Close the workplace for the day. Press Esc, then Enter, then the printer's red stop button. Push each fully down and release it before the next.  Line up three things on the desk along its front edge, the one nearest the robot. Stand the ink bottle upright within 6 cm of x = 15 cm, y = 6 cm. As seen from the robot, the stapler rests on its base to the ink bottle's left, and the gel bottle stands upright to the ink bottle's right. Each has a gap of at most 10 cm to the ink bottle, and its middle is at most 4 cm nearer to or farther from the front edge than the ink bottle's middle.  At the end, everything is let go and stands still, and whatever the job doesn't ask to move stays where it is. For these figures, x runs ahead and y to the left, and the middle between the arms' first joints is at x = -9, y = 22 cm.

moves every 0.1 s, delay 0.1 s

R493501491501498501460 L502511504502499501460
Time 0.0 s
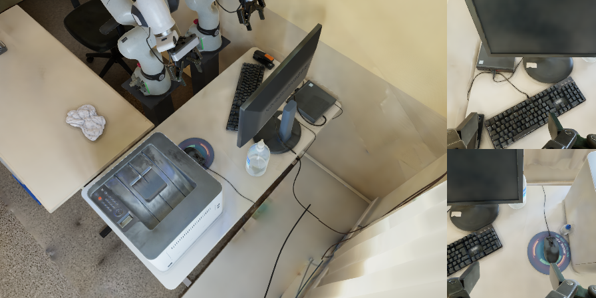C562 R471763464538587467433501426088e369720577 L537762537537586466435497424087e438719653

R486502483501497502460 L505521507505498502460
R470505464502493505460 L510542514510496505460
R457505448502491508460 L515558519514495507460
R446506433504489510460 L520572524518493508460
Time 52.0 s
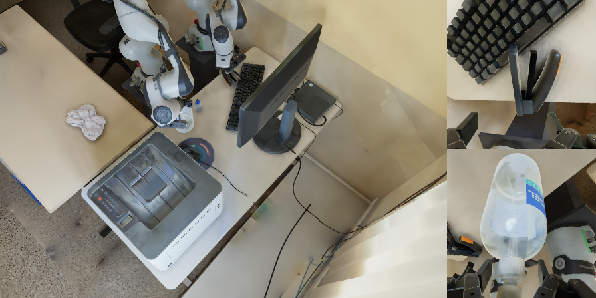C562 R451811474503573569400500504062e412692518 L508836550510592537424531443087e469692607

R499469476500500500526 L484531495497495499500
R498460469501500501526 L486539499498496499500
R497458469501500501525 L495541503
R497459471501500502512 L505541506
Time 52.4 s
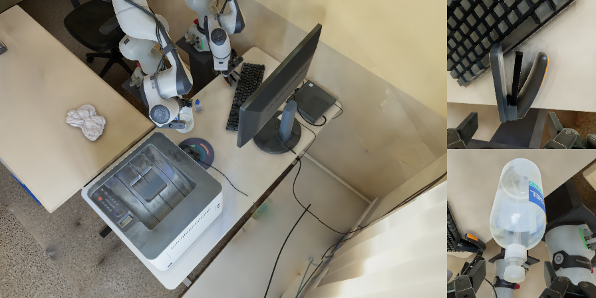C562 R451802469504573568400502504082e412692518 L504843548509594533427528438087e473691602

R496468477 L511535506
R497475482502500503500 L511530506
R497487488502500503500 L509522504
R498496492502500504500 L508515501
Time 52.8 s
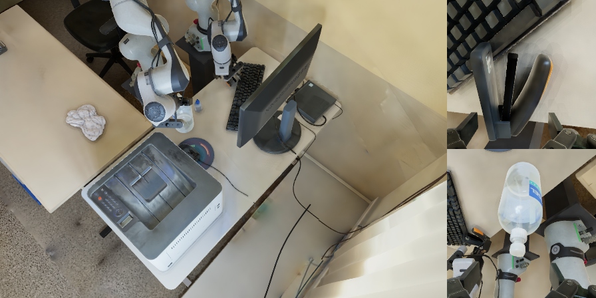C562 R451791463505574567400503504088e412692518 L505854550508594533428528437087e482692592

R498502495502500504500 L508508499
R498504497503500504500 L509502497
R499504497503500504500 L509499495
R499504497503500504500 L510498495
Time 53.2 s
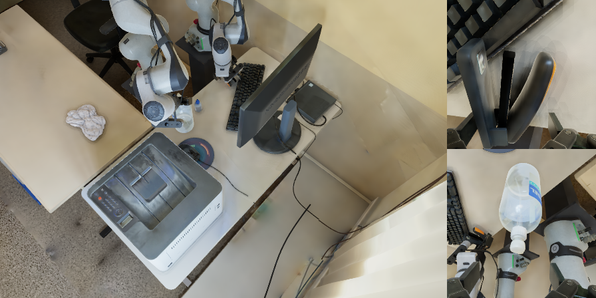C562 R451790462505574567400503504088e412692518 L504857552507594534428528437087e487693589

R499505496502500504500 L510498495
R500504496502500503500 L509498496
R500503497 L507499497
L504499499
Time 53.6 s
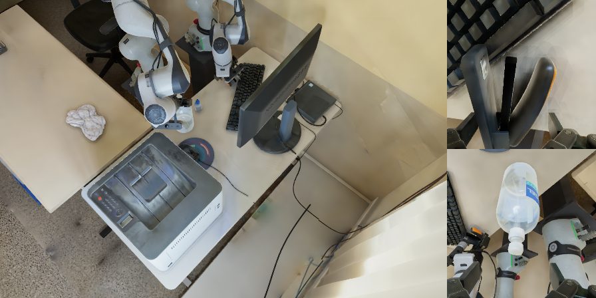C562 R450791461503573569400500504088e414692516 L506856551509594533427529437087e487693589

L502500500
R501498501
R501497502
R501498502
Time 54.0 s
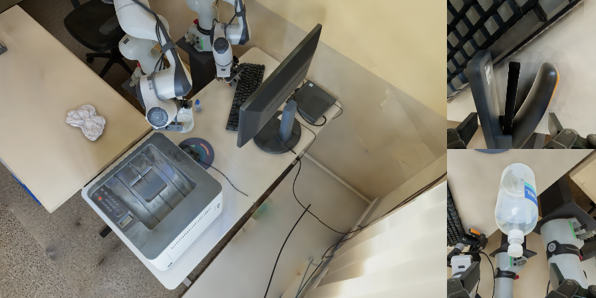C562 R450791460502572569400499504088e416693515 L507856550510594533427529438087e487693589

R501498502
R501498503
R501498503
R501498503
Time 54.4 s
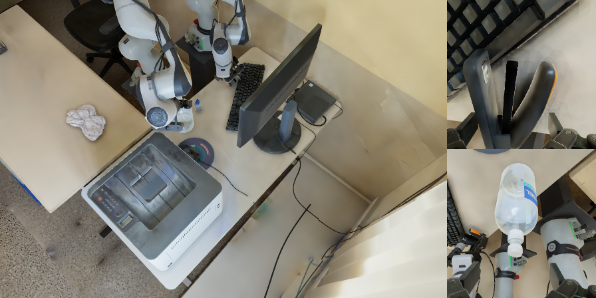C562 R450791460502572569400499504088e416693515 L507857550509594533427529438087e488693588

R501498503
R501498503
R501499503
R501501503
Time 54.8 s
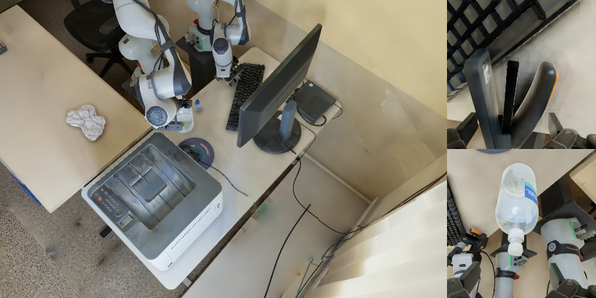C562 R450791460502572569400499504088e415692515 L507856550509594534427529438087e488693588

R501502502
R501502502
R501502501
R501502500
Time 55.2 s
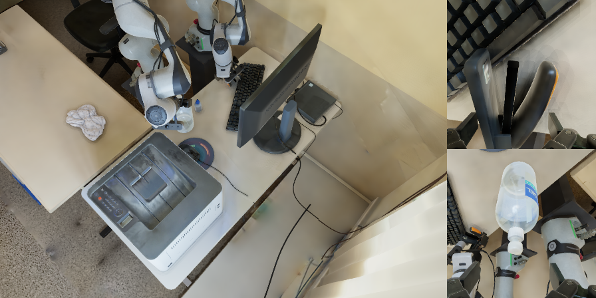C562 R450791461502572569400500504088e415692516 L507856550509594534427529438087e488693588

R501501499
R501501498
R502501498
R502501498 L500500500500500500460
R501501498 L500500500500500500460
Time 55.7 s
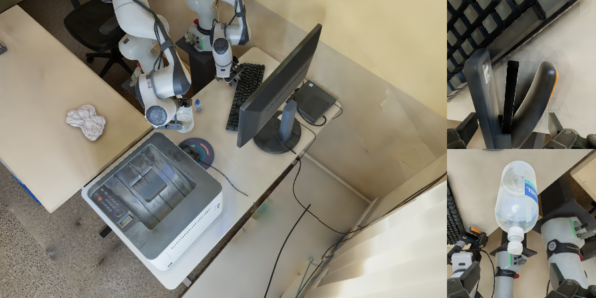C562 R450791461502572569400500504088e415692516 L507856550509594534427529438086e488693588

R501501498 L500500500500500500460
L500500500500500500460
L499501499499500500460
L499499500499500501460
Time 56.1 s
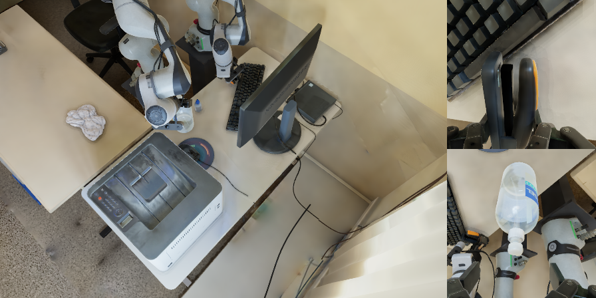C562 R450791461503573569400500504088e415692516 L507856551510593534427530438051e488693588

L499499500499500501460
L499499500499500501460
hold
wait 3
L497490498
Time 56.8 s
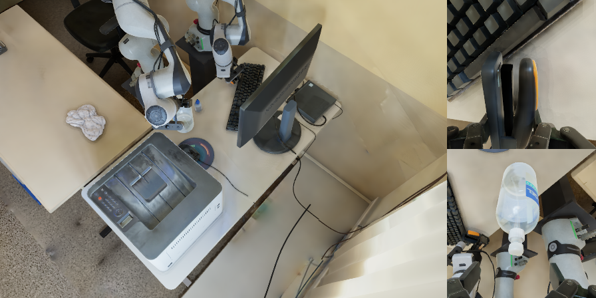C562 R450791461503573569400500504088e415692516 L507856551510593534427530438051e487693589

L496481496
L497472490
L499465486499501497490
L500465483500502496490
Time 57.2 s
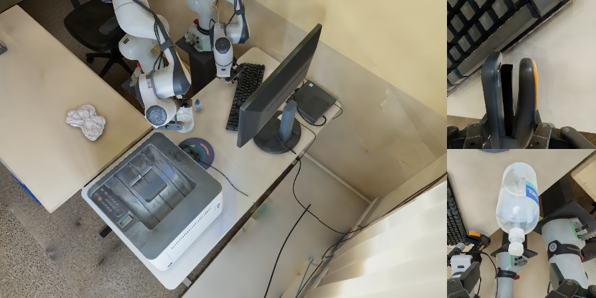C562 R450791461503573569400500504088e415692516 L505854549505594534427527437051e485693590

L500468483500502496490
L500477488500502497490
L499485494
L499490499
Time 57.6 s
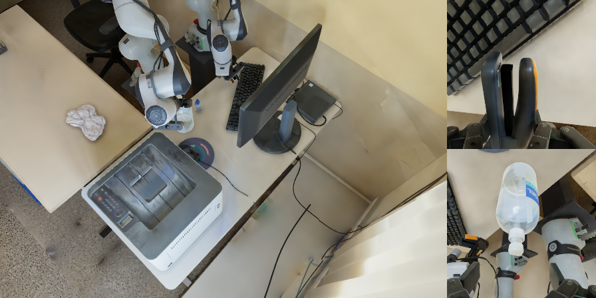C562 R450791461503572569400500504088e415692516 L505847544508594533427528437051e479692595

L499493501
L500493501
L500493501
L500493500
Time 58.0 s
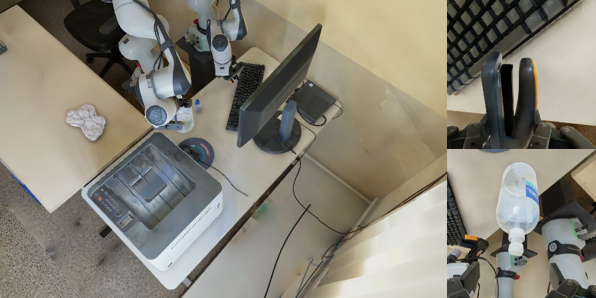C562 R450791461503573569400500504088e415692516 L504847545508594533427528437051e478692595

L501493499
L502495499
L502497499
hold
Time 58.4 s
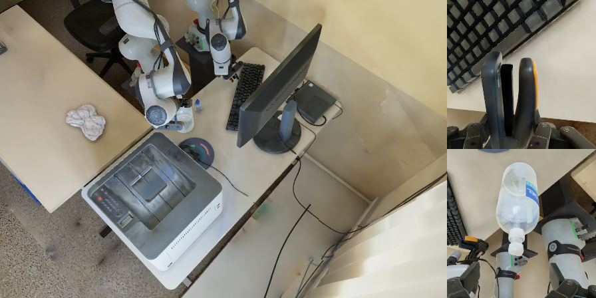C562 R450791461503572569400500504088e415692516 L504845544509594533427529438051e477692597

L500502501
L500503501
L499503501
L499503501
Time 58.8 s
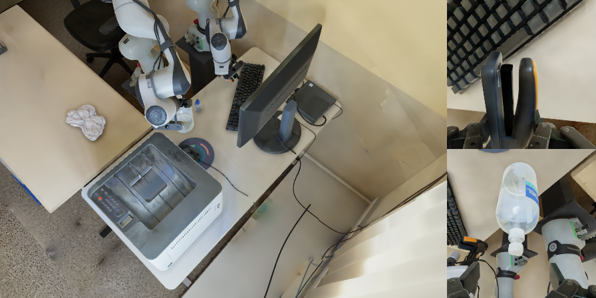C562 R450791461503572569400500504088e415692516 L505844544509594533427529438051e476692597

L498503501
L498503501
L498503501
L499503501
L496500498500508508490
L494498495499516516490
L492495492498522522490
L493493489498525525490
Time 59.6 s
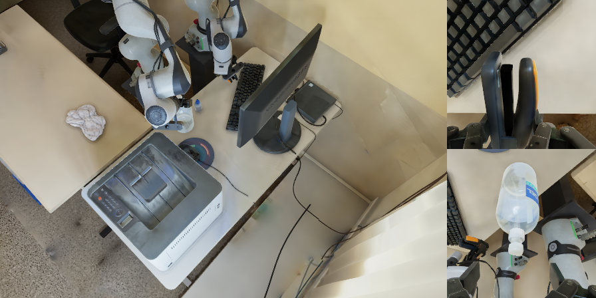C562 R450791461503572569400500504088e415692516 L503844544503595532419521445051e477691598

L494490487498526525490
L493489484498527525490
L491491483499527526490
L490494482500526527490
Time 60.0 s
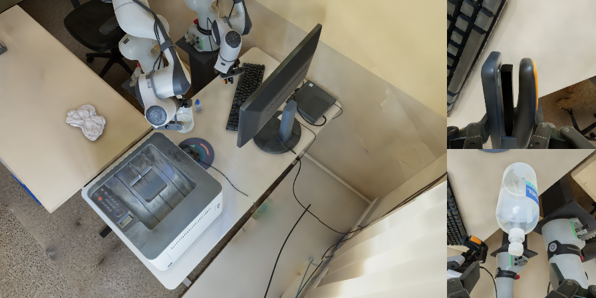C562 R450791461503572569400500504088e415692516 L501842542487594531405497470051e479691598

L489497482502526528490
L489500481504526528490
L489502480506526528490
L489504479507526528490
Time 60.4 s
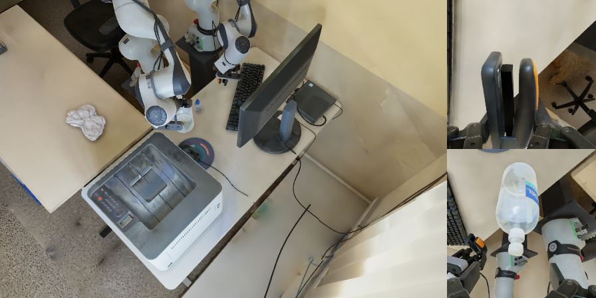C562 R450791461503572569400500504088e415692516 L498839540473589538404472497051e485693592

L490506479509526528490
L492507480510527527490
L495510481513528525490
L496512481514529523490
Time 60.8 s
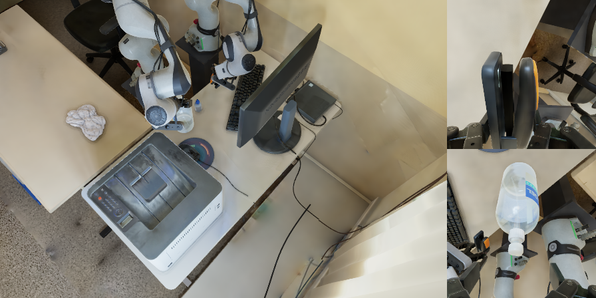C562 R450791461503572569400500504088e415692516 L493838536461576552418445518051e496698580

L495514481515529522490
L495516480516529522490
L496521480515529521490
L497526480515528520490
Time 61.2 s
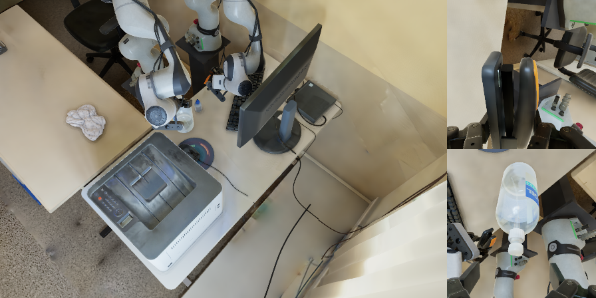C562 R450791461503572569400500504088e415692516 L489840533462558572441425530051e506710564

L501529484510519513490
L504530488507512507490
L508524492503506503490
L512515495501504500490
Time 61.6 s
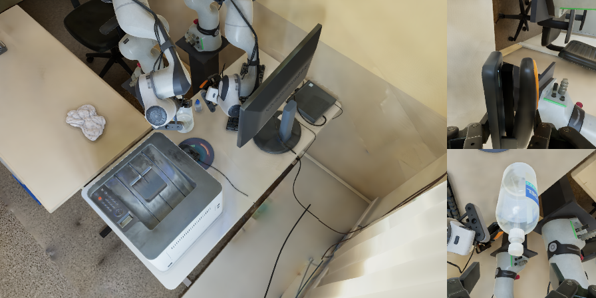C562 R450791461503572569400500504088e415692516 L485848530469545583458415531051e511724550

L514509496
L514507496500503498490
L513508497
L512510498
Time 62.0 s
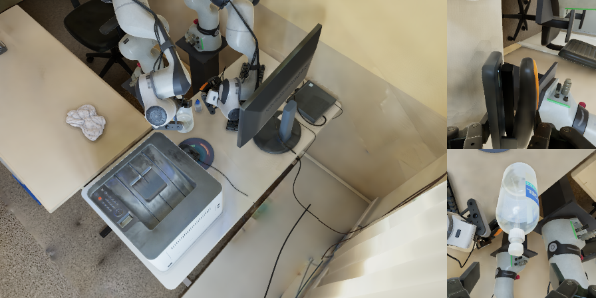C562 R450791461503572569400500504088e415692516 L486850529469545584459414531051e512727548

L511510498
L510509498
L510508497
L510507497
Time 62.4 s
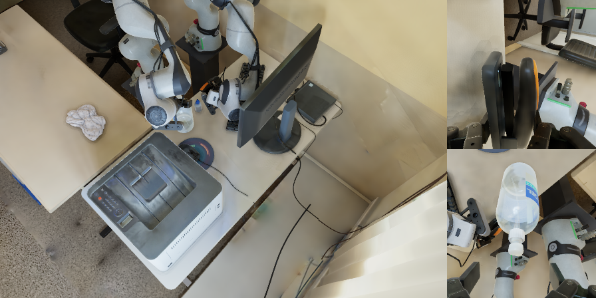C562 R450791461503572569400500504088e415692516 L486851529469544584459414530051e512728548

L510507497
L510507497
L508506498
L504504498
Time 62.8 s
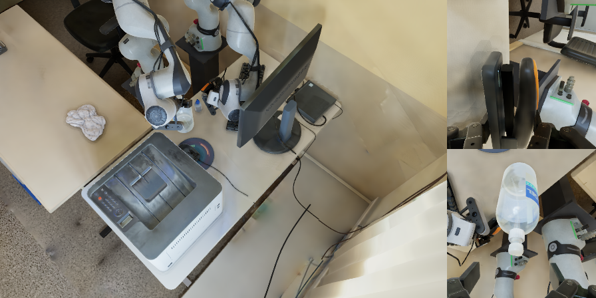C562 R450791461503572569400500504088e415692516 L488852529471545584459414531051e512729547

L501502499
L500499500
L499497501
L500497501
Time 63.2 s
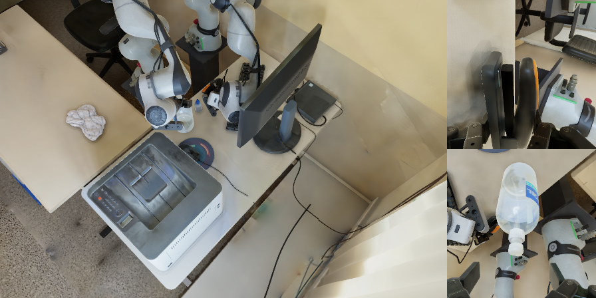C562 R450791461503572569400500504088e415692516 L489853529472545585459414532051e513730547

L500498501
hold
hold
hold
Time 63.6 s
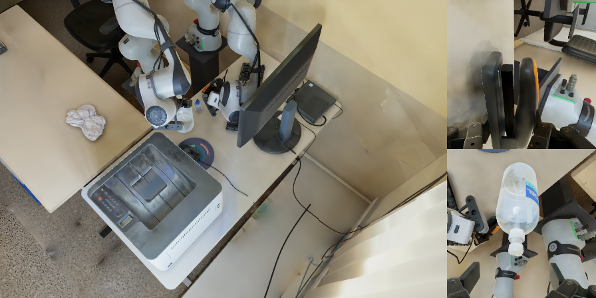C562 R450791461503572569400500504088e415692516 L489853528471545585459414532051e513730547

hold
hold
hold
hold
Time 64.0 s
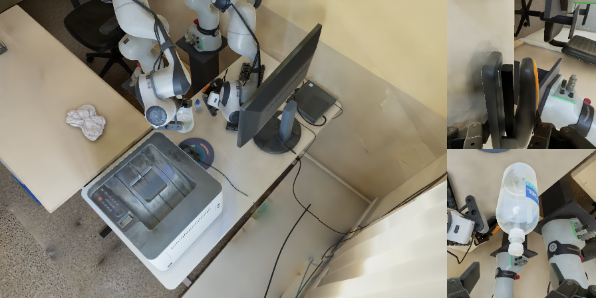C562 R450791461503572569400500504088e415692516 L489853528471545585459414531051e513730547

hold
L499498502500500500514
L499496503500500500508
L498495503500500500515
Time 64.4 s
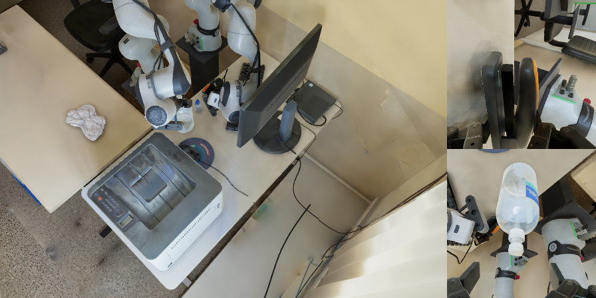C562 R450791461503572569400500504088e415692516 L489853528471545585459414531053e513730547

L497494504500500500511
L497495502498499500514
L497494503498499500508
L497493504498499500515
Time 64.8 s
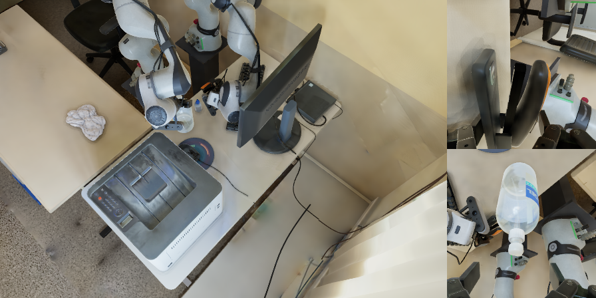C562 R450791461503572569400500504088e415692516 L488852529472544585459414530070e513730547

L497493505498499500508
L499493500499499500507
L501494495
L502495490
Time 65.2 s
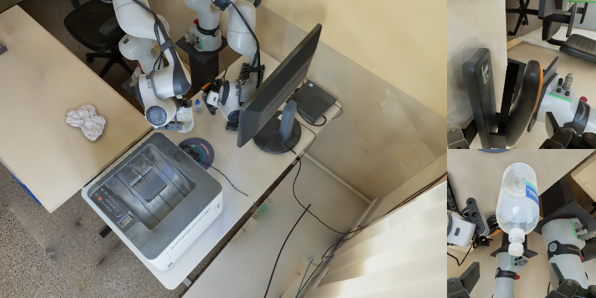C562 R450791461503572569400500504088e415692516 L488850529472544585459414531081e513729548

L504495485
L505495481
L505496479
L504497479
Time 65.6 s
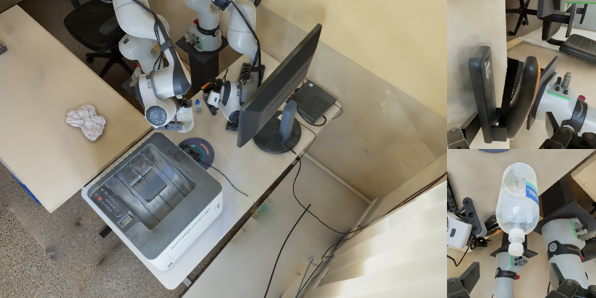C562 R450791461503572569400500504088e415692516 L489848527472544585459414531081e513729548

L503499479
L502500479
L501501478
L499503482
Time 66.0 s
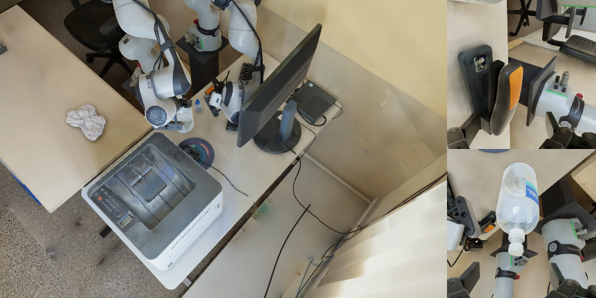C562 R450791461503572569400500504088e415692516 L491845522472545585458415531081e513729547

L498506487
L497508491
L497508493
L498508494
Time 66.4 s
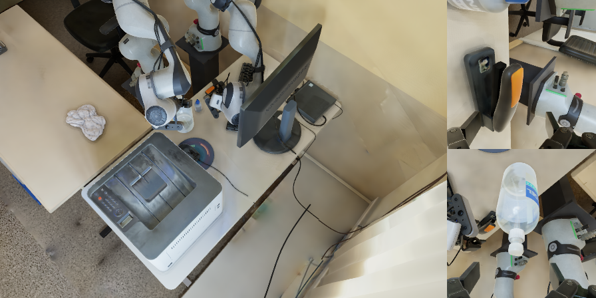C562 R450791461503572569400500504088e415692516 L492845520472545585459414531081e513731546

L498507493
L498506494
L498505496
L499502498
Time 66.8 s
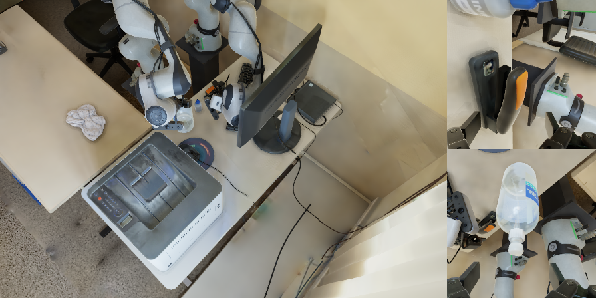C562 R450791461503572569400500504088e415692516 L491846519472545585459414531081e513732545

hold
L499498500
L499497500
L499498500
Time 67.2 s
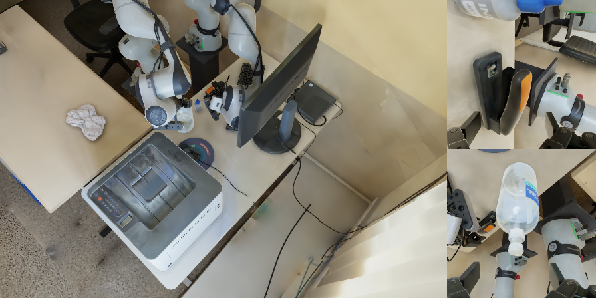C562 R450791461503572569400500504088e415692516 L491847518472544585459414531081e513733545

L498498501
L498498501
L499498501
L499498501
L500498501
L500498501
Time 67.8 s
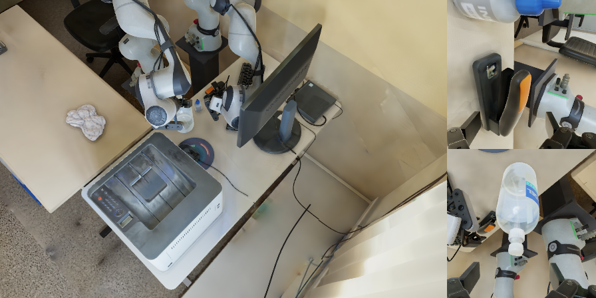C562 R450791461503572569400500504088e415692516 L491847518471544585459414531081e512733545

L501488501499500500506
L501478501499500500506
L501463501499500500506
L502451501
L502449502
